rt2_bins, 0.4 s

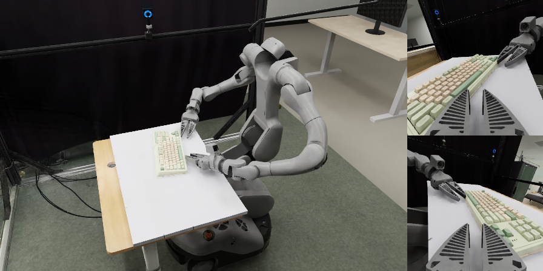R 384 -207 41, 50 81 -29, 86 -48 17, 28. L 419 -5 43, 43 -85 -30, -90 -40 -18, 29. Camera 790 1256 1074, -28 -78 -56, -94 34 0

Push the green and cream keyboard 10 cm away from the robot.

0 143 119 128 127 127 135 191 139 136 128 128 128 128 191
